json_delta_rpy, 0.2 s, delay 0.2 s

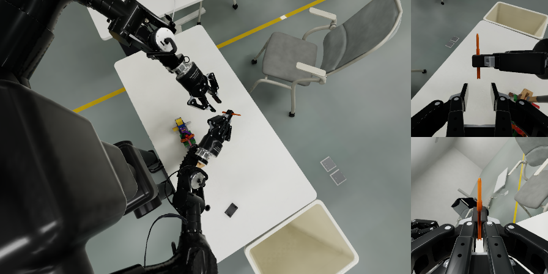R 457 13 293, 84 54 -2, 31 -52 -80, 6. L 426 63 300, 37 -63 -68, -86 -51 2, 38. Camera 280 -142 846, 11 21 -97, 89 -46 0

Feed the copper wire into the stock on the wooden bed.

{"right": {"grip": 0.00}, "left": {"position": {"x": 2.5, "y": -2.3, "z": 0.5}, "rotation": {"roll": 0.1, "pitch": -0.2, "yaw": 0.7}}}
